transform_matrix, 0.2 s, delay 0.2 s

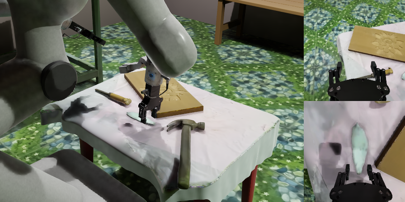R 316 -80 29, 0 14 -99, 100 5 0, 42. L 355 237 206, 80 -11 -60, -14 -99 -1, 69. Camera -418 -835 657, 62 62 -48, 71 -70 1
right matrix: -0.046 0.999 -0.002 0.316 0.989 0.046 0.141 -0.080 0.140 0.004 -0.990 0.029; gripper: 0.042
left matrix: 0.590 -0.142 0.795 0.355 -0.097 -0.990 -0.105 0.237 0.802 -0.015 -0.597 0.206; gripper: 0.069

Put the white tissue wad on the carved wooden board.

right matrix: -0.051 0.999 -0.006 0.316 0.989 0.052 0.138 -0.078 0.138 0.001 -0.990 0.024
